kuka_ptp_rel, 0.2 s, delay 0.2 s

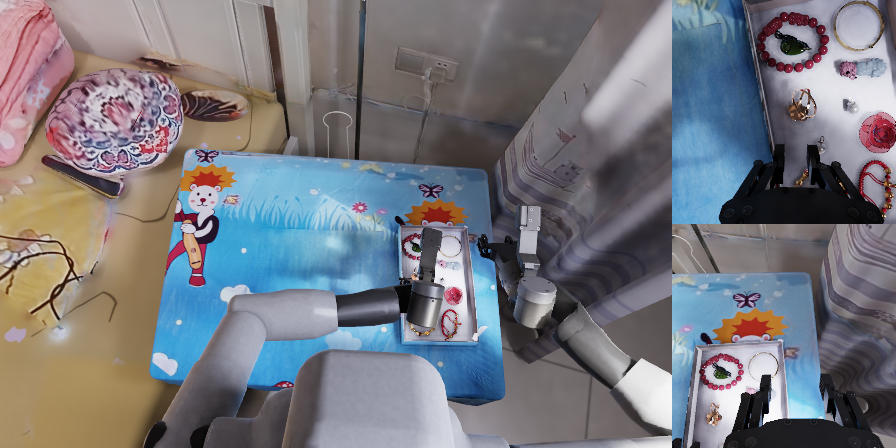R joints 42 77 -65 -121 98 17 -44, 469 -298 379, 75 0 -67, 0 -100 0, 46. L joints -51 -6 87 -74 -111 15 77, 404 -143 246, 45 -7 -89, -16 -99 -1, 21. Camera 6 32 1410, 42 2 -91, 6 -100 1

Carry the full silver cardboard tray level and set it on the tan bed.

R: GRIP(46.4)
L: PTP_REL {A1 -1.22, A2 -0.07, A3 1.87, A4 0.14, A5 -1.61, A6 -2.83, A7 0.15}
L: GRIP(21.5)
